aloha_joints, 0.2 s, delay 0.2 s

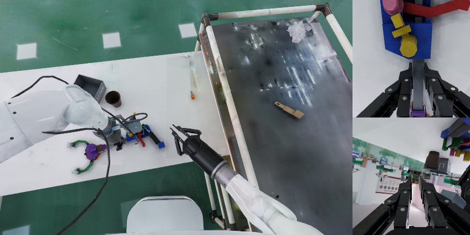R joints 12 -60 -36 82 0 -16 86, 316 -27 142, 68 57 -45, -71 68 -21, 11. L joints -73 64 75 -77 131 71 -71, 287 204 18, -1 0 -100, -94 -34 1, 16. Camera 138 0 809, 32 -6 -95, -2 -100 5
[-1.276, 1.120, 1.314, -1.346, 2.281, 1.243, -1.237, 0.16, 0.203, -1.045, -0.625, 1.424, -0.003, -0.279, 1.499, 0.12]

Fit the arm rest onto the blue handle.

[-1.290, 1.123, 1.316, -1.336, 2.267, 1.246, -1.205, 0.00, 0.203, -1.045, -0.625, 1.424, -0.003, -0.279, 1.499, 0.12]
